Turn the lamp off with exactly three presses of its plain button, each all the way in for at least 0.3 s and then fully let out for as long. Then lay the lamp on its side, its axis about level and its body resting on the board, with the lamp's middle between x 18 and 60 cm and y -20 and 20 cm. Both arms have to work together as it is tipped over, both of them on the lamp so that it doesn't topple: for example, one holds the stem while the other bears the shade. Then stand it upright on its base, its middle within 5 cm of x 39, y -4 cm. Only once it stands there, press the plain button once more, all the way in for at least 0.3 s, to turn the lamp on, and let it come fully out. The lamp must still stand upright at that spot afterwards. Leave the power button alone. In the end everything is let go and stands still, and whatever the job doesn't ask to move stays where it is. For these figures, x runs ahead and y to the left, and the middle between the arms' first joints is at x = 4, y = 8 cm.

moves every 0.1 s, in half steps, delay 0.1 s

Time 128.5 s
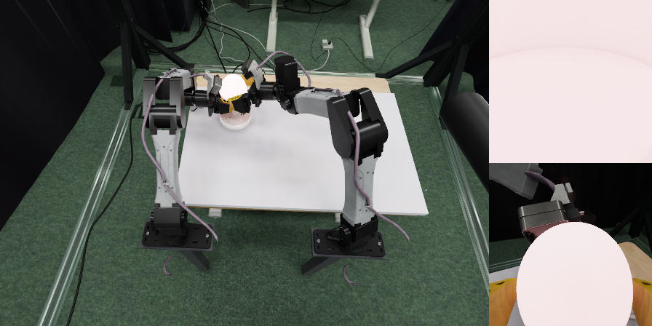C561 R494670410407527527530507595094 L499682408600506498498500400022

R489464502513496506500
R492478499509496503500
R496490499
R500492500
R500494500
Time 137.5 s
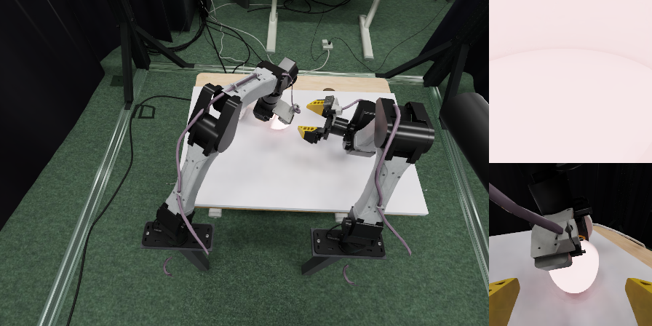C561 R551684392407507537537503593093 L521696406492595530458524412032

L501500498498500499540
L500518494495502503515
L497534491492502504509
L495534490491502503500
L495534490491500503500
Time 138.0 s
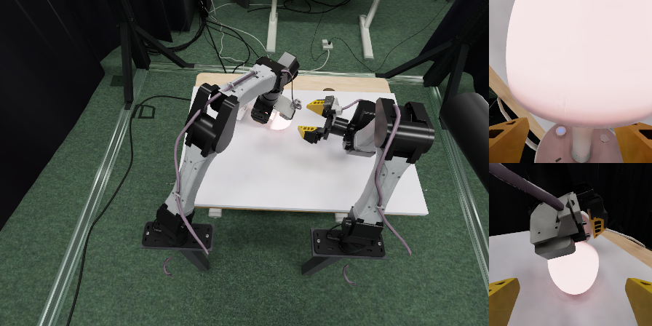C561 R551684392407507537537503593093 L522692407494594533459528413074

L497534491492500504500
L497532491492500504500
L496528488492500506500
L497518491492500504500
L498492487
L503466486
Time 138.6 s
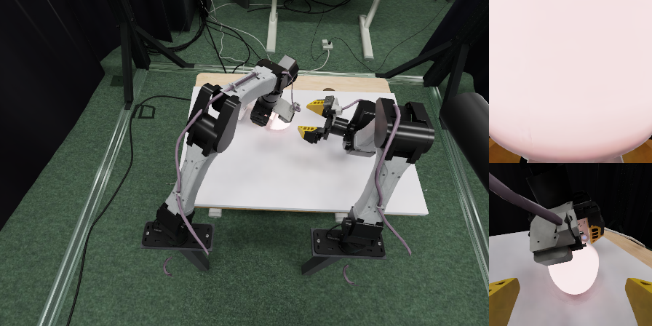C561 R551684392407507537537503593093 L521695405491595529458523412074

L507444485
L515422488506500494500
L522414497511500491500
L522410499512498489500
L517418506515498488500
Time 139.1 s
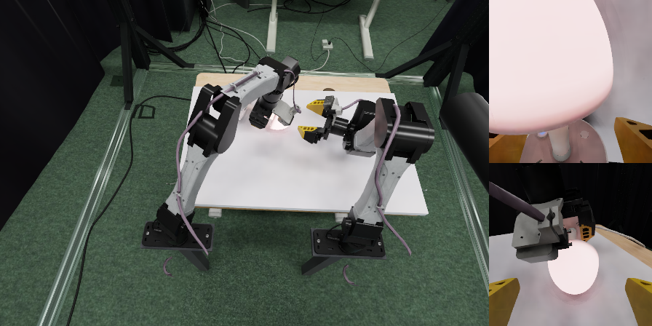C561 R551684392407507537537503593093 L520692401488596524456517412074

L513430511515496488500
L512438508514498490500
L512442508512498489500
L512442508512498489500
L512442508512498489500
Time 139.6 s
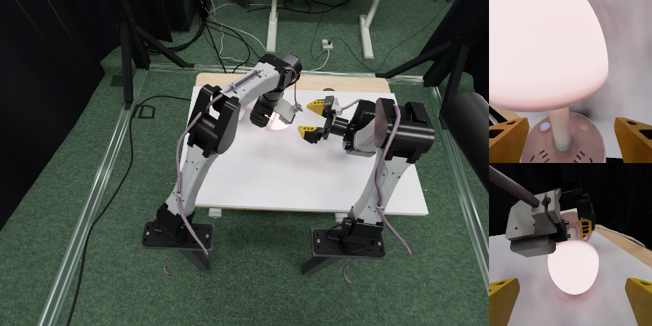C561 R551684392407507537537503593093 L520690401488596525456518412074

L510448508511498491500
L507464504508498494500
L502486501
L498504499
L498510499
